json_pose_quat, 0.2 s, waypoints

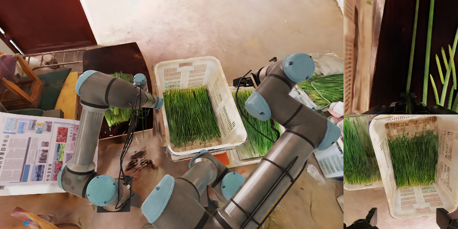R 377 -326 606, 47 3 -88, -1 100 3, 88. L 643 168 10, 1 0 -100, -17 99 0, 8. Camera -97 8 1248, 47 -3 -88, -2 -100 2
{"right": {"position": [0.377, -0.326, 0.606], "rotation": [0.244, -0.001, 0.970, 0.017], "gripper": 0.088}, "left": {"position": [0.643, 0.168, 0.010], "rotation": [0.004, -0.086, 0.996, 0.001], "gripper": 0.008}}

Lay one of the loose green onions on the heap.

{"left": {"position": [0.643, 0.169, 0.037], "rotation": [0.003, -0.087, 0.996, 0.001]}}
